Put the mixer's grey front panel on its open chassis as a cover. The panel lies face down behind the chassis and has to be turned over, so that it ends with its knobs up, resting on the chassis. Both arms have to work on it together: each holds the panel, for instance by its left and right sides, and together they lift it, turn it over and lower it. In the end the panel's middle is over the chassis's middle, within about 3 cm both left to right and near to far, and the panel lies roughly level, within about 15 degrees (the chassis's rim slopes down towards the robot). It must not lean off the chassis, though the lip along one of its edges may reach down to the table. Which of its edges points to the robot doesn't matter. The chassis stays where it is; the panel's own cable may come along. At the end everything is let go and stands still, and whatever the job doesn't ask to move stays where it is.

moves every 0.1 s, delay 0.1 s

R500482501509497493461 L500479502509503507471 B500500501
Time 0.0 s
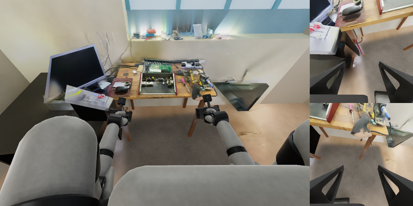C546 R579656386510565576598481503089e572604267 L443659382488568573598520498089e453604265

R500466501518494485461 L500463501518507515471
R500463499522492482475 L500458500522509519483
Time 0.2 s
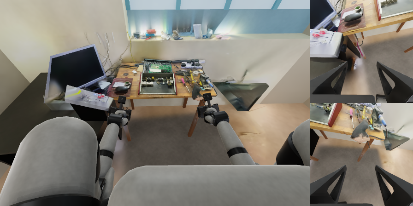C546 R579646388513552585596471503055e574604264 L444648385485554583596529498060e452605262

R500474495519492482495 L501471494519509519500
R500479494519491482500e502505480 L503478493518511518500e497504477
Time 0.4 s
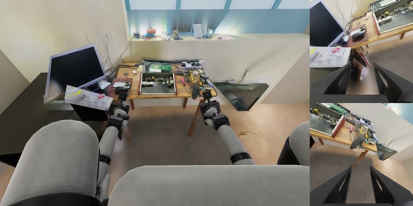C546 R579639388514537592591458503049e576605260 L444640385484539591591542498059e450605258

R496478496519489483500e499505484 L505479495519512518500e500504481
R494483495518488484500 L507481495518513517500
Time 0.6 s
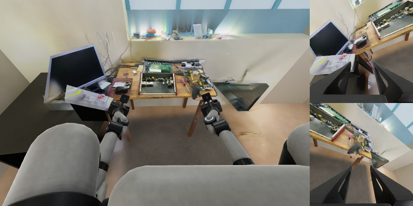C546 R579633387510520597584446502049e577606257 L445634385488523597584554498059e449606255

R492486495518487483500 L508484494517514517500
R496490493517487482500 L506488493517515518500
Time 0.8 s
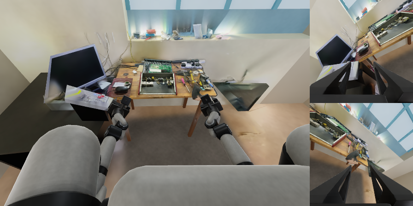C546 R577629387502505600577436502049e578605256 L447629384496508600577563498059e447605254

R493490494516485483500e501499505 L508490494517515518500e499499503
R492489494516484483500e498498510 L510491494516517518500e503500508
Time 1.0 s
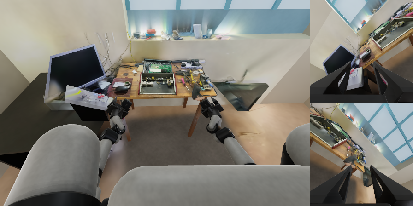C546 R575626385490493599567426501049e580604257 L449627383507495600567574499059e446604254

R491493493514484484500 L511493493515517516500
R488495492514482483500 L512494492514518517500
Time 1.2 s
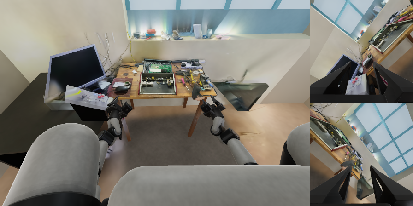C546 R572625383478484596559419500049e581603260 L452625381520485597559581500059e445603258

R491493493514481482500e495493527 L511493493513519518500
R493494492512481482500e464501535 L511495491511521518500e521500529
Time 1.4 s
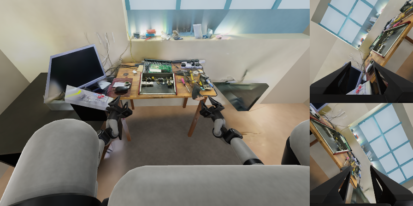C546 R571624381461479590545411499049e579602266 L454623380537480591547588501059e445602263

R488496492510481485500 L510497491510520516500e533513530
R476498491508478488500 L520500491508521514500
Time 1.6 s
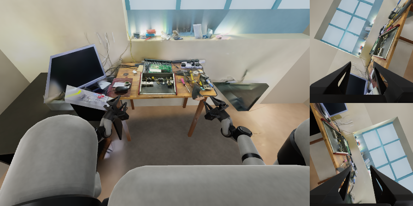C546 R571622379447481583533406499049e574602271 L453621378551479583534594502059e448602268

R480498490506478486500 L523505490507523516500
R497503495507487490500 L507506493505513510500
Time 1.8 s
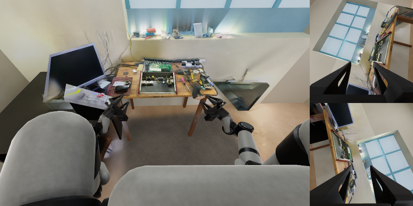C546 R564616377433482572525403500049e574600274 L460616376567482572525597501059e450600272

R500507492505486489500 L502506492505513510500
R493509487504480485500 L506510487503520515500
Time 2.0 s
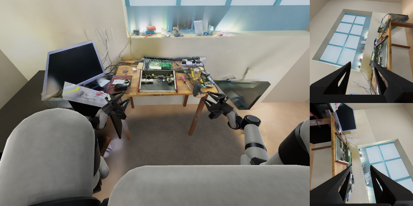C546 R564611375426485566519402498049e578598275 L461610375573483566520598504059e448598274

R494508485503477481500 L506512484501524520500
R497502486501478481500 L505507486502524520500
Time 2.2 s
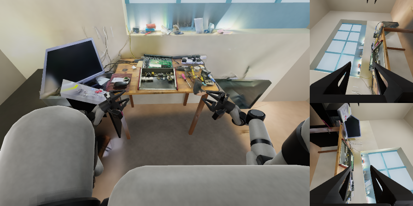C546 R562607372415495553505400499049e583594277 L463606371584493553507600501059e443594277

R500505492502485489500 L501507491501514512500
R501508491499485488500 L500511490498515512500
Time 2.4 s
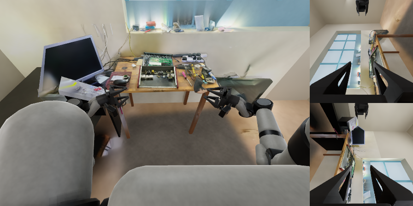C546 R562600371409502542496400497049e588589280 L463599370590501543497600504059e439589280

R497512484495480484500 L503516484495520516500e465487511
R503506491497488489500 L497511489497513513500
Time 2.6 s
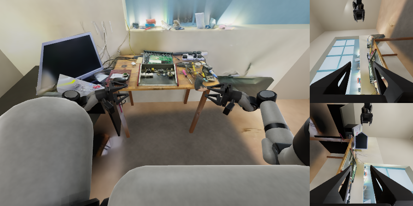C546 R559599366405514527486401501049e593582282 L467598366595512529488599500059e434582282

R510500500501498496500 L489503498500503505500
R505505499 L495505498
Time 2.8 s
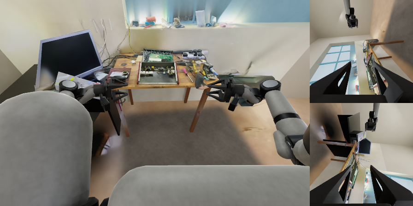C546 R562593367405516526483401498049e596578283 L465592367595516527483599502059e430577283

R500509498 L500508497
R500505499 L499509497
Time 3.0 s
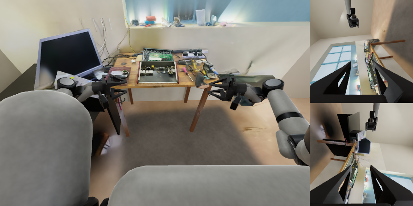C546 R561593367405516526483401498049e597577283 L465591367595514526485599503059e430576284

R500504499 L498509497
R501503499 L498507497
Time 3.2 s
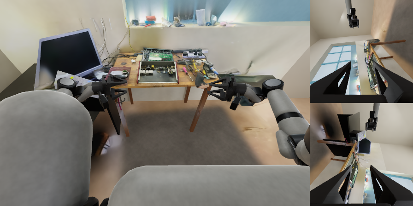C546 R561593367405516526483401498049e597577283 L465592367595515526484599502059e430576283

R501503499 L499505498
R501503500 L500502499
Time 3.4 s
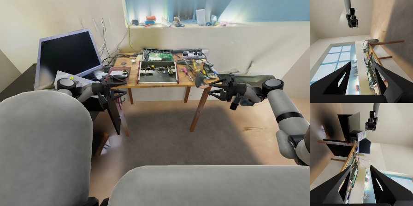C546 R561594367405516526483402499049e597577283 L464593366595515526484599502059e430577283

R500503500
hold
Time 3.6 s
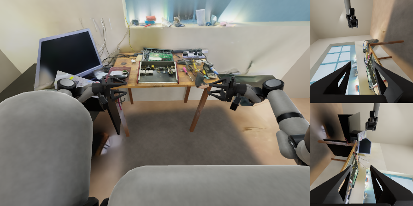C546 R562594367405517526482402499049e597577283 L465593366595516526483599501059e429577283

hold
hold
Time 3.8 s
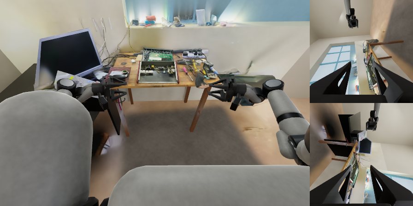C546 R562594366405517526482402499049e597577283 L465593366595516526483599501059e429577283

B505500500
B510501500
B514501500
B518502499
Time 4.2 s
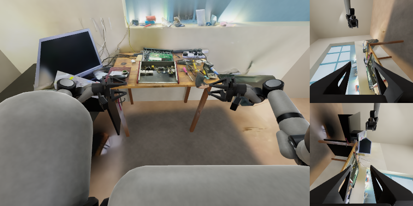C546 R562594366405517526482402499049e597577283 L464593366595516526483599501059e429577283

B519502499
B519503499
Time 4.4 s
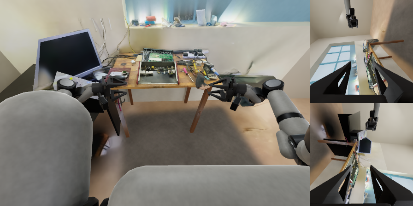C546 R562594366405517526482402499049e597577283 L465593366595516526483599501059e429577283

B519503500
B519503500
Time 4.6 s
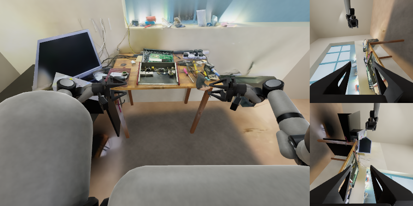C546 R562594366405517526482402499049e597577283 L465593366595516526483599501059e429577283

B519503500
B519502499
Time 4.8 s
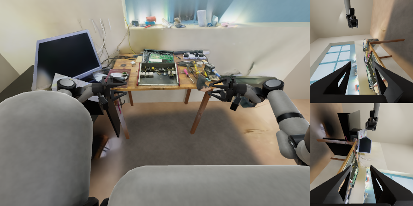C546 R562594366405517526482402499049e597577283 L465593366595516526483599501059e429577283

B519502499
B519502499
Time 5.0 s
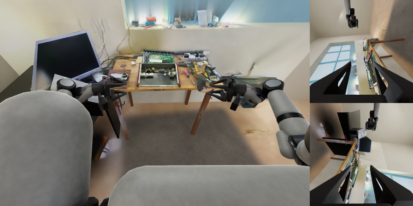C546 R562594366405517526482402499049e597577283 L465593366595516526483599501059e429577283

B519503499
B519503499
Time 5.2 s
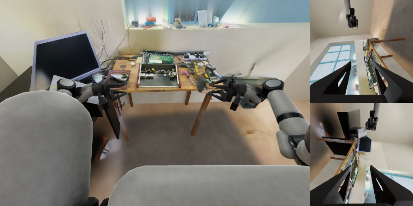C546 R562594366405517526482402499049e597577283 L465593366595516526483599501059e429577283

B519503499
B519503500
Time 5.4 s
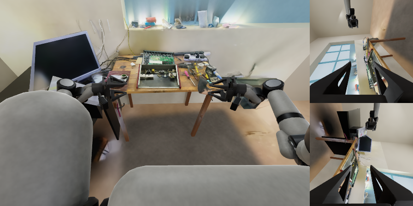C546 R562594366405517526482402499049e597577283 L465593366595516526483599501059e429577283

B519503500
B519503499
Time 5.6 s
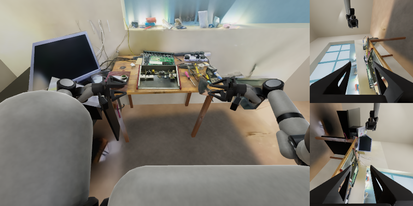C546 R562594366405517526482402499049e597577283 L465593366595516526483599501059e429577283

B519502499
B519502499
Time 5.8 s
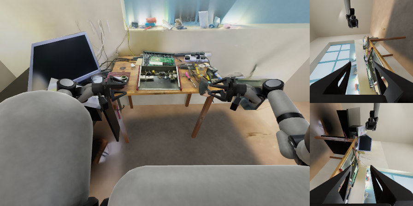C546 R562594366405517526482402499049e597577283 L465593366595516526483599501059e429577283

B519502499
B519503499
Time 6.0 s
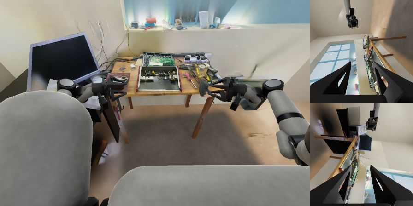C546 R562594366405517526482402499049e597577283 L465593366595516526483599501059e429577283

B519503499
B519503499
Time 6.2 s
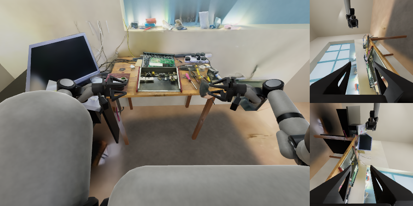C546 R562594366405517526482402499049e597577283 L465593366595516526483599501059e429577283

B519503499
B519502500
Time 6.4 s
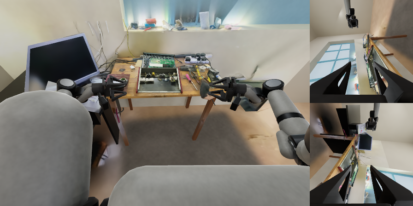C546 R562594366405517526482402499049e597577283 L465593366595516526483599501059e429577283

B519502499
B519502499
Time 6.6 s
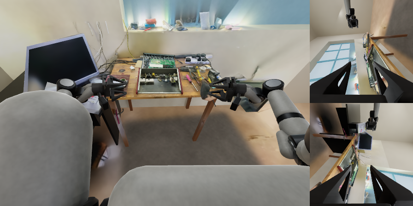C546 R562594366405517526482402499049e597577283 L465593366595516526483599501059e429577283

B519503499
B519503499
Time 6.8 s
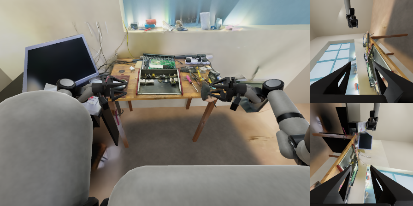C546 R562594366405517526482402499049e597577283 L465593366595516526483599501059e429577283

B519503499
B518503499
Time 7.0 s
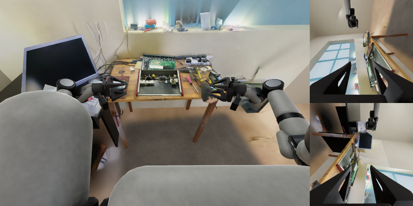C546 R562594366405517526482402499049e597577283 L465593366595516526483599501059e429577283

B519503499
B519502499
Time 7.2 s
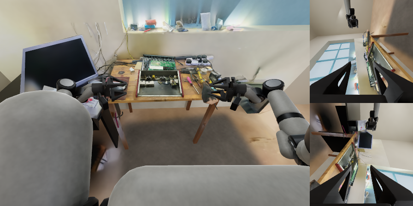C546 R562594366405517526482402499049e597577283 L465593366595516526483599501059e429577283

B519502500
B519502499
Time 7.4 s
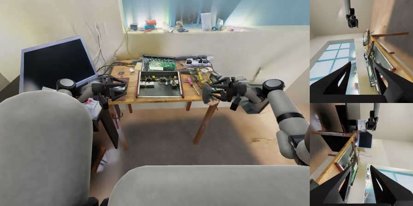C546 R562594366405517526482402499049e597577283 L465593366595516526483599501059e429577283

B519503499
B519503499
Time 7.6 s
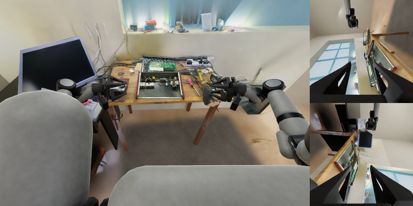C546 R562594366405517526482402499049e597577283 L465593366595516526483599501059e429577283

B519503499
B519503499
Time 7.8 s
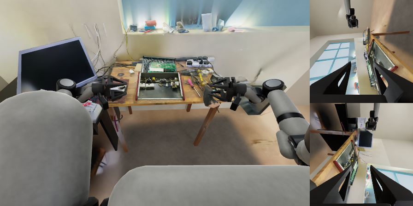C546 R562594366405517526482402499049e597577283 L465593366595516526483599501059e429577283

B519503499
B519502499
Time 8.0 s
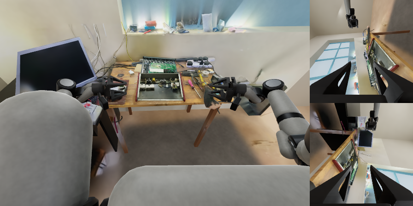C546 R562594366405517526482402499049e597577283 L465593366595516526483599501059e429577283

B519502499
B519502500
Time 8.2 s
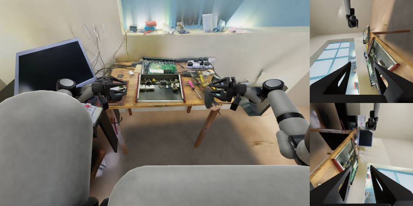C546 R562594366405517526482402499049e597577283 L465593366595516526483599501059e429577283

B519503499
B518503499
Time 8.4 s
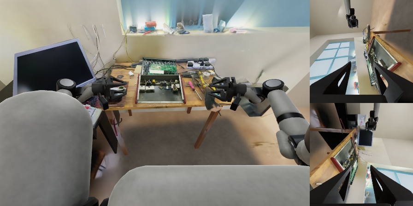C546 R562594366405517526482402499049e597577283 L465593366595516526483599501059e429577283

B518503499
B519503499
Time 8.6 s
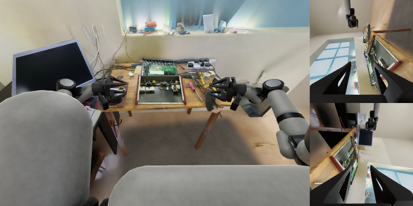C546 R562594366405517526482402499049e597577283 L465593366595516526483599501059e429577283

B519502499
B519502499
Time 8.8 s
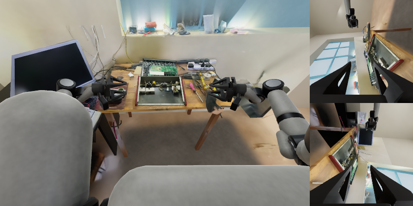C546 R562594366405517526482402499049e597577283 L465593366595516526483599501059e429577283

B519502499
B519503499
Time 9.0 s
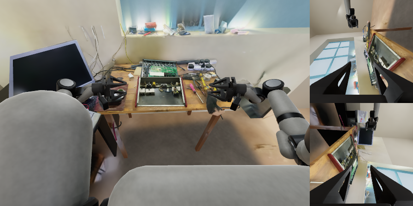C546 R562594366405517526482402499049e597577283 L465593366595516526483599501059e429577283

B519503500
B519503500
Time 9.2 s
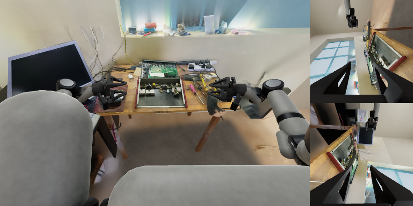C546 R562594366405517526482402499049e597577283 L465593366595516526483599501059e429577283

B519503499
B519503499
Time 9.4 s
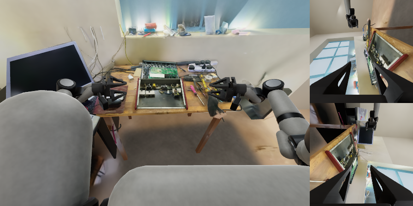C546 R562594366405517526482402499049e597577283 L465593366595516526483599501059e429577283

B519503499
B519503499
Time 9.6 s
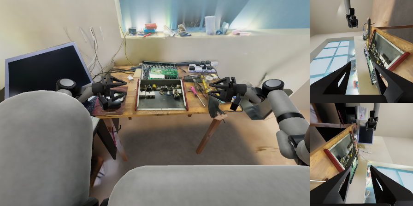C546 R562594366405517526482402499049e597577283 L465593366595516526483599501059e429577283

B519502499
B519502499
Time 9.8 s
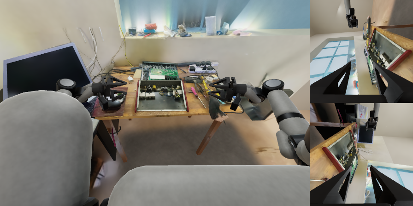C546 R562594366405517526482402499049e597577283 L465593366595516526483599501059e429577283

B519502499
B519503499
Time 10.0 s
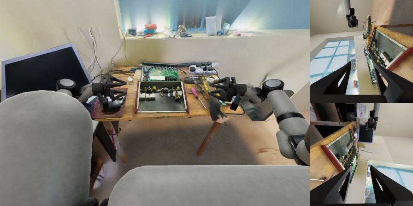C546 R562594366405517526482402499049e597577283 L465593366595516526483599501059e429577283

B519503500
B519503500
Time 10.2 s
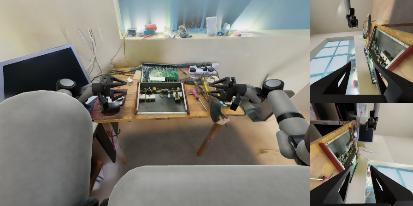C546 R562594366405517526482402499049e597577283 L465593366595516526483599501059e429577283

B519503499
B519502499
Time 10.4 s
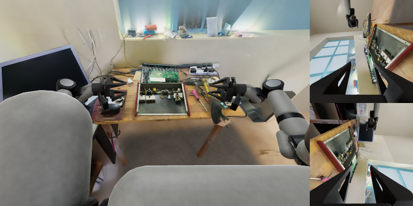C546 R562594366405517526482402499049e597577283 L465593366595516526483599501059e429577283

B519502499
B519502499
